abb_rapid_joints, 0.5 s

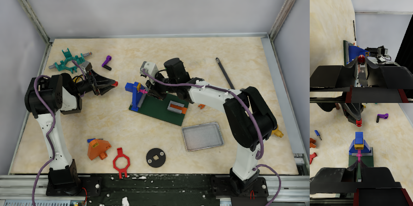R joints 36 105 66 2 -28 -23, 356 25 105, 31 79 -53, 94 -34 3, 7. L joints 7 132 53 81 72 -92, 415 184 91, 42 -91 2, 1 2 100, 22. Camera -167 -35 953, 49 4 -87, 1 -100 -4
T_ROB_R: MoveAbsJ [35.6,104.5,65.9,1.9,-27.5,-22.6], vmax, fine, tool0;
T_ROB_R: g_MoveTo 6.9;
T_ROB_L: MoveAbsJ [7.5,132.4,53.3,81.0,72.4,-92.3], vmax, fine, tool0;
T_ROB_L: g_MoveTo 21.9;

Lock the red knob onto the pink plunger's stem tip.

T_ROB_R: MoveAbsJ [35.8,105.1,66.8,2.1,-27.7,-22.2], vmax, fine, tool0;
T_ROB_R: g_MoveTo 0.0;
T_ROB_L: g_MoveTo 0.0;
